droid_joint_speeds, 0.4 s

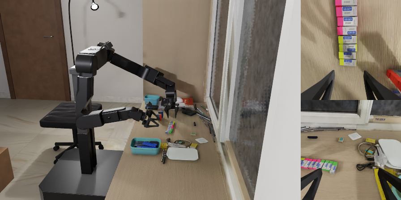R joints 4 6 -1 -106 -4 0 32, 446 -236 105, 94 -1 -34, 0 -100 3, 99. L joints 63 -6 -75 44 35 -56 -50, 532 -3 44, 7 -19 -98, -99 14 -10, 50. Camera 545 -1772 813, -9 94 -34, 100 9 0

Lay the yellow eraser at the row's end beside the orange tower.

[0.00, 0.00, 0.00, 0.00, 0.00, 0.00, 0.00, 0.01, 0.00, 0.05, -0.04, -0.13, -0.10, -0.01, 0.15, 0.50]
